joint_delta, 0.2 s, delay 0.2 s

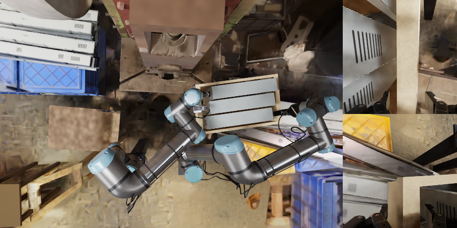R joints 26 -62 61 -70 -93 -67, 373 -682 383, -20 27 -94, -5 96 29, 62. L joints 40 -78 93 -119 -96 -57, 484 -212 368, 8 -25 -97, -9 96 -26, 60. Camera 427 1 1539, -5 -5 -100, 1 -100 5

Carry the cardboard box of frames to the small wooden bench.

R500497513490501500501 L498503507491501498499
